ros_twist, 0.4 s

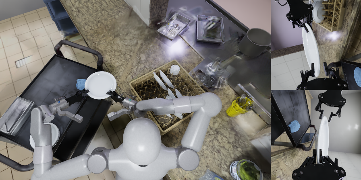R 382 196 376, 53 80 -28, 21 20 96, 8. L 385 333 386, 63 -70 -32, -19 27 -95, 26. Camera -91 37 1308, 47 -1 -88, -2 -100 0

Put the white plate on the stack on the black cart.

right_twist: {linear: {x: 0.000, y: 0.000, z: 0.000}, angular: {x: 0.00, y: 0.00, z: 0.00}}
right_gripper: {position: 0.000}
left_twist: {linear: {x: 0.019, y: -0.020, z: -0.009}, angular: {x: 0.00, y: 0.00, z: 0.00}}
left_gripper: {position: 0.025}
